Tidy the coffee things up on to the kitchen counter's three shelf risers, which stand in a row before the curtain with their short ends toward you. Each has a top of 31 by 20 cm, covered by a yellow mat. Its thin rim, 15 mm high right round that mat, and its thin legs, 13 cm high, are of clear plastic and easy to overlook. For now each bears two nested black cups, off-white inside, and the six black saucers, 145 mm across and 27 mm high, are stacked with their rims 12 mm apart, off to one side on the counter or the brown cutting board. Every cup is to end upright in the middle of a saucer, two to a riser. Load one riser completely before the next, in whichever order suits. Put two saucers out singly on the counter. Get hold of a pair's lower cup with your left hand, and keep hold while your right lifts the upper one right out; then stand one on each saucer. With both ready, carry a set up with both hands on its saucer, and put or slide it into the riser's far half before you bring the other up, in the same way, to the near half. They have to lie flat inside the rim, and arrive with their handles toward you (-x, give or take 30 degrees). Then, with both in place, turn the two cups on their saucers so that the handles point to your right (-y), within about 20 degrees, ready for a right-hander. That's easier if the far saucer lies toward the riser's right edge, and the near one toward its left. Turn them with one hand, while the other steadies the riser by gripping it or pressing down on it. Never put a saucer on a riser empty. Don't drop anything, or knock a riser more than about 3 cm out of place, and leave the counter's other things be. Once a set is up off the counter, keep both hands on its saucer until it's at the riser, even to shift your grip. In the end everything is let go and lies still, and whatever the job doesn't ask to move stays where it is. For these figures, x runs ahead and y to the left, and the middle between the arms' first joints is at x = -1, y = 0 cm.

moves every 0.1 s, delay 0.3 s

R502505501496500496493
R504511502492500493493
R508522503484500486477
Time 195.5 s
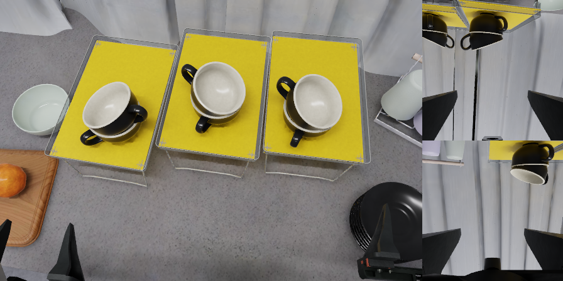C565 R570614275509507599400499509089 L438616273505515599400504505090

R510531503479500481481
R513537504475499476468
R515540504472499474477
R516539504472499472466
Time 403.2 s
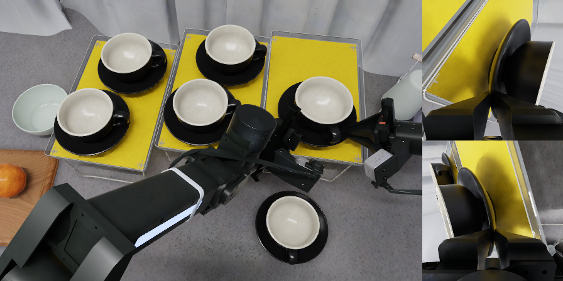C565 R566646324423550538538585465005 L545644323571549551534413535005

R502514498497499495505 L500512498498499504506
R499511497496499495505 L500510497497499504506
R493509494493499497500 L502509495495500504500
R493508494492499497500 L503506493494501504500
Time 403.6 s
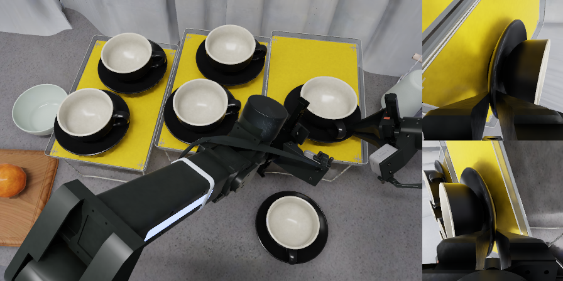C565 R570648326426556538543582463010 L547645325569553549537416539010

R493507493492499498500 L503506492495501504500
R497503488493500499500 L500504489496501503500
R501499483493500500500 L497501485497501502500
R505490481493503502505 L495496482497501501500
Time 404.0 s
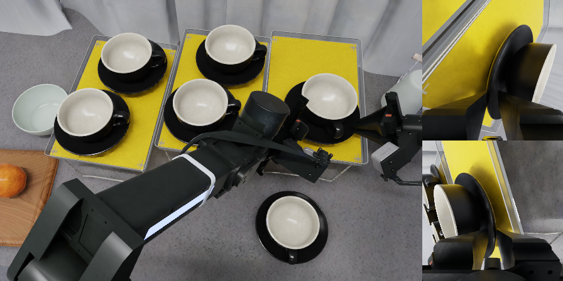C565 R572648327429560538547580462012 L546646326566557549540418542013

R507484479492506504505 L495492481497502501500
R499484481489515509514 L488493480496503501500
R492487483486524515512 L481494478495504502500
R487492490485528517518 L470501477494507502505
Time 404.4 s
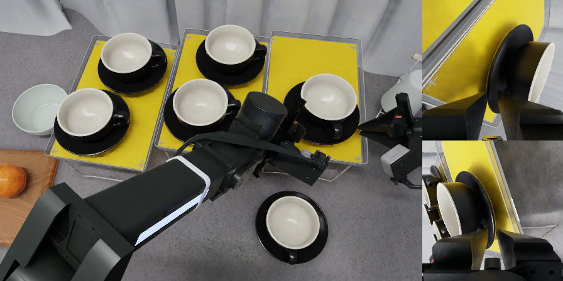C565 R575645323430560539546579459015 L544644324565558549540419542013

R484496494485529517512 L463506476493509502505
R483498497486530517517 L462513470492511503506
R483500497486530517512 L465516464493512503500
R484501498486532517519 L478524454494512503500
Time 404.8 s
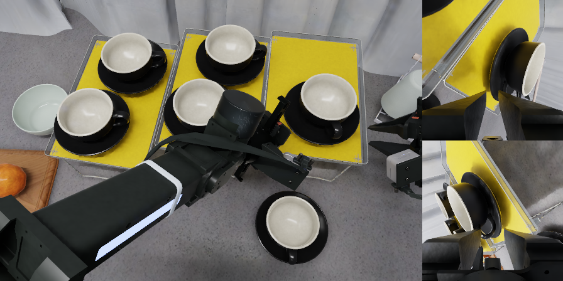C565 R575639317435556552520578441035 L534640320567558546542419542016

R483501498485534518514 L488530449495512502500
R482501499485536519521 L496533448496510502505
R483502498485538519515 L500532449496509502505
R483503497485539520512 L503532449497509502500
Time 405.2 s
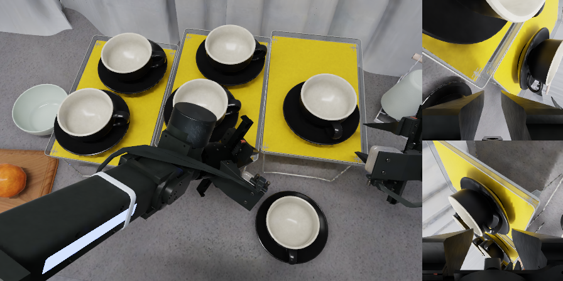C565 R569639315447552566481569430057 L521645310570562536548422540021

R484503497485539520505 L503533449497509501500
R485503496485539520500 L504534450497508501500
R485504495485540519500 L505536451497508502500
R486508493484540519500 L506537456497508503500
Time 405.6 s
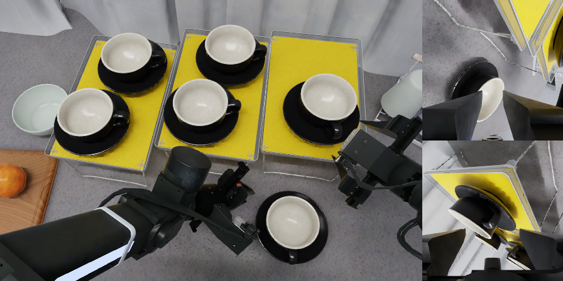C565 R562638313468555577438549439077 L520656294571564529554424536025

R487510492484540519500 L506536462497507503500
R489512493485540519500 L507533474498505503500
R490515495485540518500 L508530483497504502500
R494521499487535515500 L508525490497503502500
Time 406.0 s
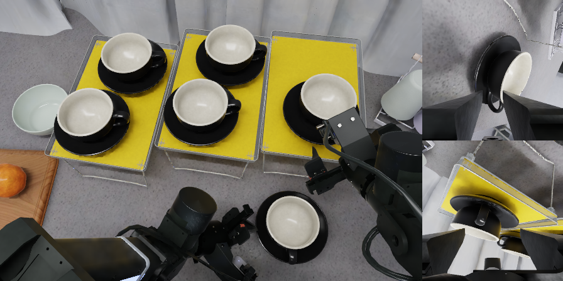C565 R555637313491563577408524469077 L522668280573564523557424531025

R498526502489529512500 L507521492497502502500
R501527505493518506500 L503515490496502502500
R502525507496509502500 L499511488496501503500
R501516504499503499500 L498508487496501503500
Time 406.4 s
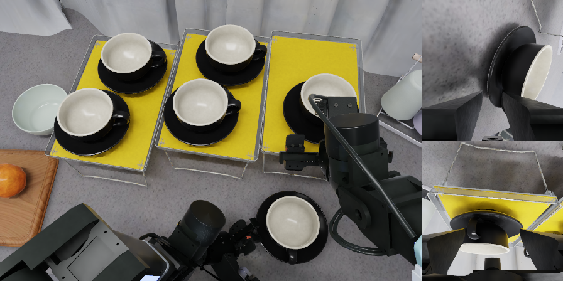C565 R551641314507574567400501510077 L525676278574564522558424528025

R500507501 L498508487495501503500
R498502499 L498508487495502503500
R498503498 L497508487495502503500
R499503497 L498506489496501502500
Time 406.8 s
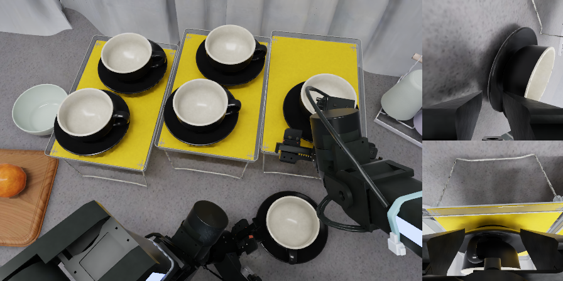C565 R552648317511578562402497521078 L526677278574564522558423528025

R500502497 L499503493
R500501498 L500502496
L500501498
hold
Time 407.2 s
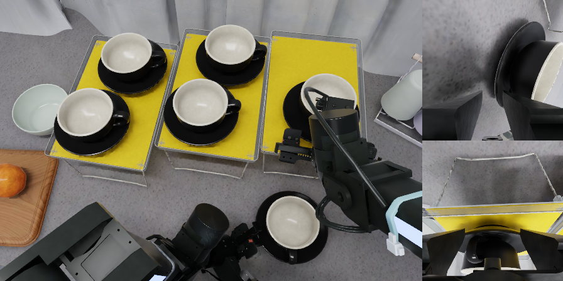C565 R552648317512577562402498521078 L525679276572566520560426529025

hold
hold
hold
R502505502
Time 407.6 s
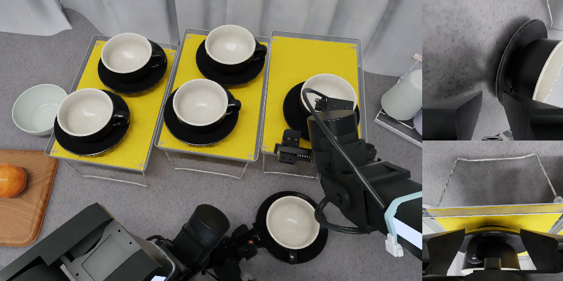C565 R552648316513577562402499521078 L525679275572566519560426530025

R503509505499499500500
R504509510
R504506514
R504502521
R505500527
R507498533
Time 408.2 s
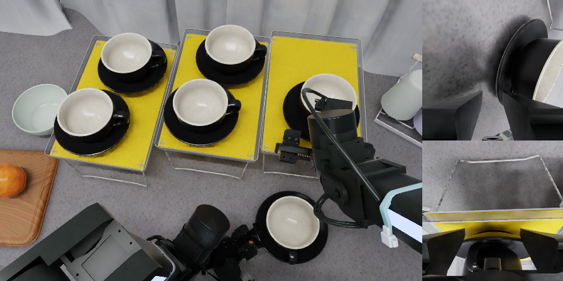C565 R553652318513578561402499521078 L525679275572566519560426530025

R508497535
R507497535
R507497535
R507498535
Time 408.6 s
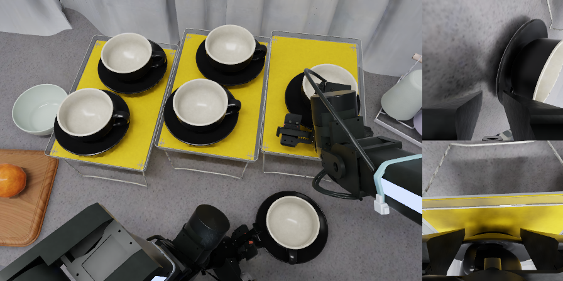C565 R554653328512579561402499521078 L525679275572567519560426530025

R507498535
R507498533
R507498531502499500500
R505499524
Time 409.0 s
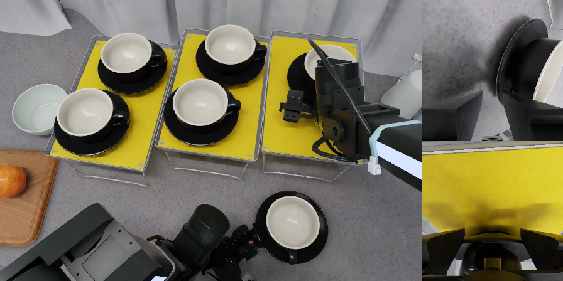C565 R557652341512579561402499521078 L525679275572567519560426530025

R504499519
R502499511
R501499506
R501499503
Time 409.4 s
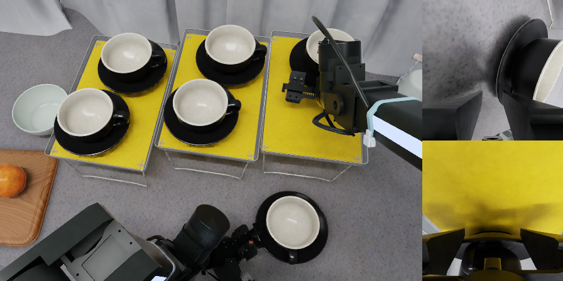C565 R559652351512578561402499521078 L525679275572567519560426530025

R501499503
R501499503
R501499503
R501499503
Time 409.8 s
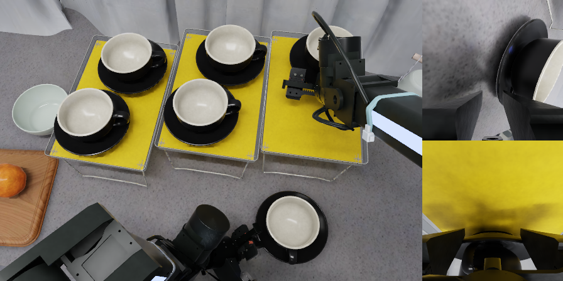C565 R559652352512578561402499521078 L525679275572567519560426530025

R501499502
R500499502
hold
hold
hold
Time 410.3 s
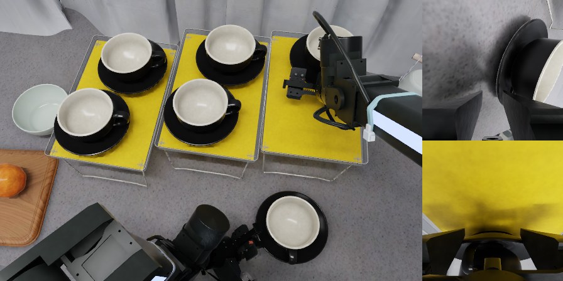C565 R559652352512578561402499520078 L525679275572567519560426530025

hold
R498493492
R497488484
R494478468498500502500
R492472457497501504500
R492481444494503511485
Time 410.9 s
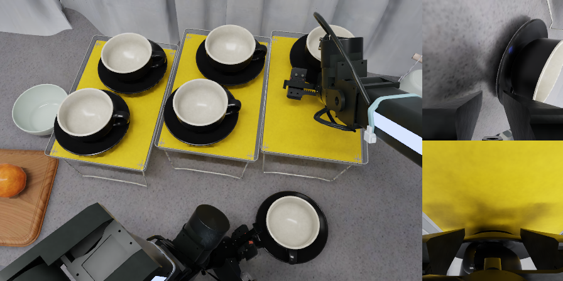C565 R560651351512577562402498520078 L525679275572567519560426530025

R493494436491504517485
R496508431489505520478
R498511431489505521485
R498515432490505521478
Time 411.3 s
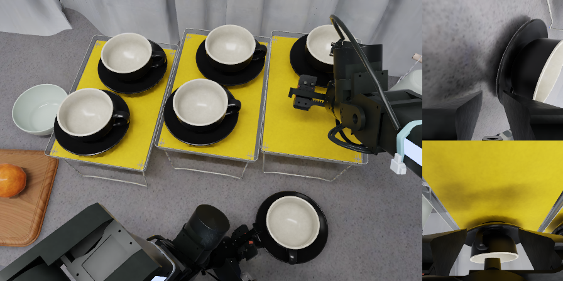C565 R558641336507579561403491522069 L525679275572567519560426530025

R498518434491505521485
R498523437492505522480
R499525441492504522487
R498528443492504523493
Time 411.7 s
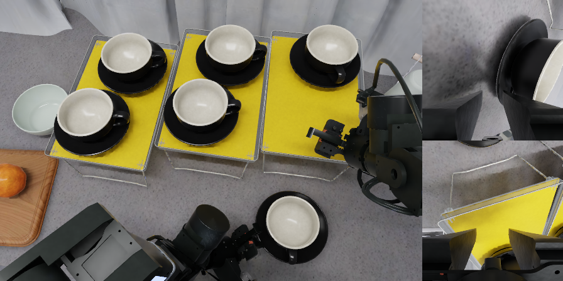C565 R558644311490585552410470531042 L525679275572567519560426530025

R498530444493504523500
R497531446493503524500
R497531448494503524500
R495533452494503524500
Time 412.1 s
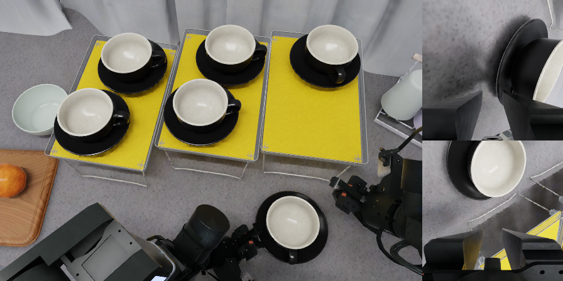C565 R560655289471584546424451541026 L525679275572567519560426530025

R493535456494502525500
R489533472496501521500
R486530486498500516500
R487521499500500509500
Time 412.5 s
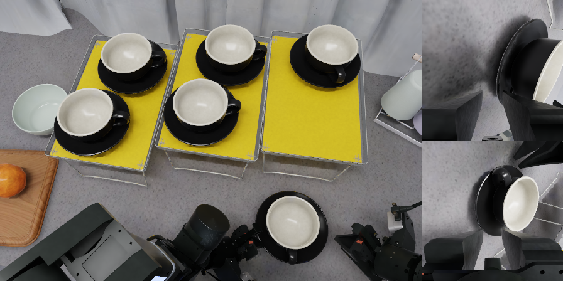C565 R561668271450576542445435552026 L525679275572567519560426530025

R490515503500500504500
R492506502
R494501498
R494498495498500503500
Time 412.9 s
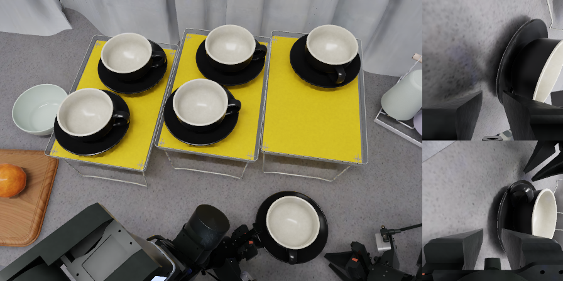C565 R558680267439568540456429555026 L525679275572567519560426530025

R494499493498499503500
R494499492498499503500
R494498492497499503500
R495498494498500502500
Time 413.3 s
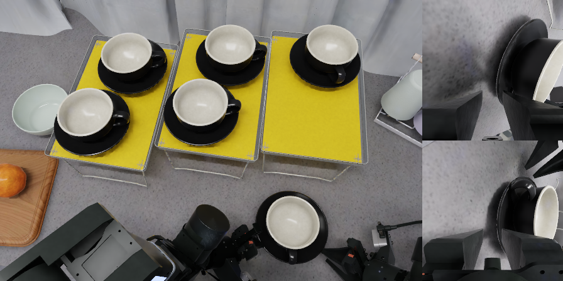C565 R558681269439568542456428554026 L525679275572567519560426530025

R497499496
R498500498
R499500500
hold
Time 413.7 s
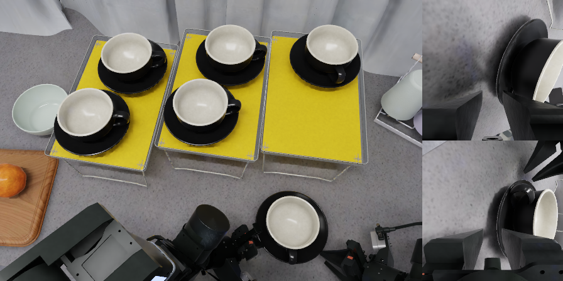C565 R557681268438567540457428554026 L525679275572567519560426530025

hold
hold
R497502503 L504502502
R495504505 L507504504
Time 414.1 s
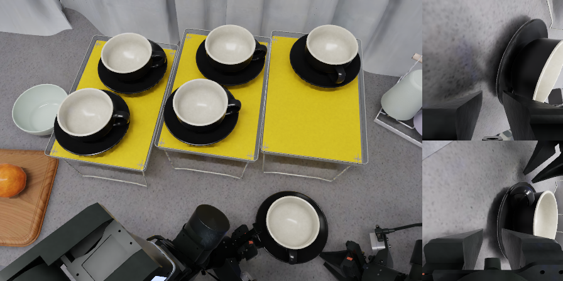C565 R557681267438567540458428555026 L525679275572567519560426530025

R494505509 L510506505
R494506511500500500500 L510507506
R495507512 L509507505
R495507510 L508507505
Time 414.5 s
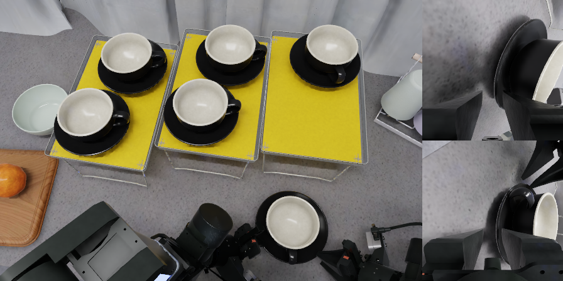C565 R555682268437567540458428555026 L527680276573566518560426530025

R498504506500501499474 L504504503500500501475
R501502504500501499474 L501502502500500501475
R503502502500501499487 L499501501500499501488
R503503500499501498493 L498503499500500502493
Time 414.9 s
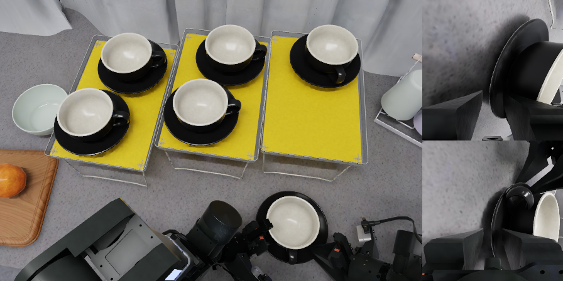C565 R552683271436566539458427555020 L531682278573566518560426530019

R503503500499501498493 L497504499500500502493
R503504500499501498493 L498504499500500502493
R503503500 L498503499
R503503500 L498502500
